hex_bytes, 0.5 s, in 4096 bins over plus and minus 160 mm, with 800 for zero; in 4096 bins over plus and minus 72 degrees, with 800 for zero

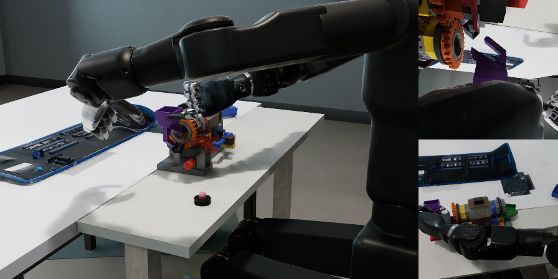R -75 309 1177, -80 49 34, -34 10 -94, 50, tips -34 80 169, -36 149 179, -33 94 115, -52 95 113, -70 99 108. L -154 306 1079, 69 52 49, -67 22 71, 42, tips 3 85 165, 5 148 178, 14 99 111, 32 102 111, 50 107 111. Camera 466, 0 30 95, 100 0 0

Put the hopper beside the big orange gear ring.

8477A882F8127FB7DFF888008008008008008008008008008008008008008008008008008008008008008AD800800800800800800800800800800800800800800800
